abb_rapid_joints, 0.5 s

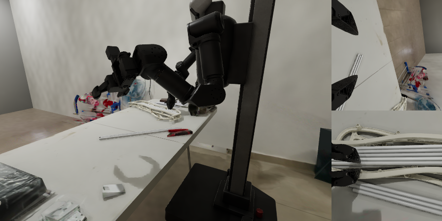R joints 87 -128 -50 -105 -157 9 -35, 379 -184 53, 7 23 -97, -31 -92 -24, 13. L joints 11 16 46 -132 -18 55 -81, 380 455 255, 77 -29 -57, -37 -93 -3, 92. Camera -223 1008 421, 45 -85 -28, -88 -47 0
T_ROB_R: MoveAbsJ [86.8,-128.0,-49.9,-105.4,-157.1,9.3,-34.5], vmax, fine, tool0;
T_ROB_R: g_MoveTo 13.2;
T_ROB_L: MoveAbsJ [11.4,16.5,46.2,-131.8,-17.9,54.6,-80.5], vmax, fine, tool0;
T_ROB_L: g_MoveTo 92.4;

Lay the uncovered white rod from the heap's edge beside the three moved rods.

T_ROB_R: MoveAbsJ [87.7,-129.6,-50.1,-104.7,-157.5,8.3,-34.4], vmax, fine, tool0;
T_ROB_R: g_MoveTo 12.1;
